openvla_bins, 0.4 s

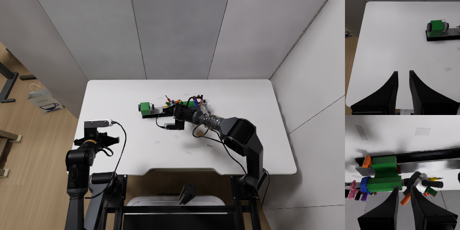R 34 -25 1013, -1 -7 100, -100 -2 -1, 18. L -288 82 803, -4 -22 97, 100 -5 3, 17. Camera 1012, 0 -46 -89

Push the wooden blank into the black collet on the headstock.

179 170 135 68 147 197 146 128 128 128 128 128 128 45
